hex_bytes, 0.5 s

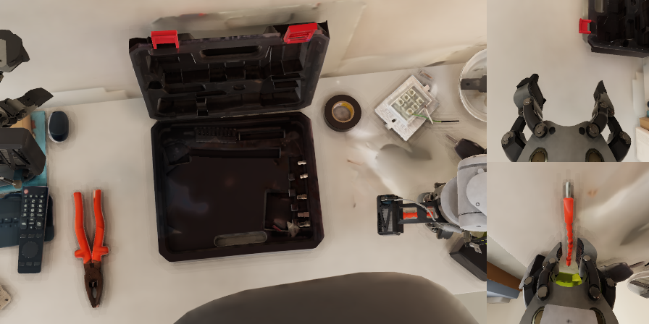R 348 1001 150, 1 100 2, 2 -2 100, 27. L -270 644 287, 64 18 75, 3 97 -26, 96. Camera 1020, 0 97 24, 100 0 0

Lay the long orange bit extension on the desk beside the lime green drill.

7FD7FD7137FD7FD7F9C0D800800800800800800364
